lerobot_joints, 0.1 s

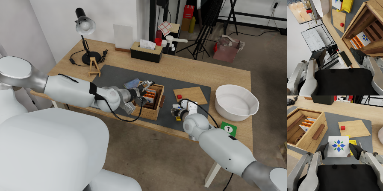R joints 33 26 -81 108 104 -19 27, 611 -196 101, 71 24 -67, 32 -95 0, 66. L joints -52 -59 97 -109 -11 37 2, 632 -19 203, 83 -39 -40, -20 48 -86, 76. Camera -74 -188 968, 63 18 -75, 28 -96 0
{"right_j1.pos": 33.1, "right_j2.pos": 26.2, "right_j3.pos": -81.0, "right_j4.pos": 108.3, "right_j5.pos": 104.2, "right_j6.pos": -19.4, "right_j7.pos": 26.6, "right_grip.pos": 66, "left_j1.pos": -52.0, "left_j2.pos": -58.9, "left_j3.pos": 97.2, "left_j4.pos": -109.2, "left_j5.pos": -10.9, "left_j6.pos": 36.5, "left_j7.pos": 2.5, "left_grip.pos": 76}

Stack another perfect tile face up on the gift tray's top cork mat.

{"right_j1.pos": 33.1, "right_j2.pos": 26.2, "right_j3.pos": -81.0, "right_j4.pos": 108.4, "right_j5.pos": 104.1, "right_j6.pos": -19.3, "right_j7.pos": 26.6, "right_grip.pos": 24, "left_j1.pos": -61.8, "left_j2.pos": -67.0, "left_j3.pos": 103.6, "left_j4.pos": -104.0, "left_j5.pos": -7.0, "left_j6.pos": 27.3, "left_j7.pos": 16.5, "left_grip.pos": 75}
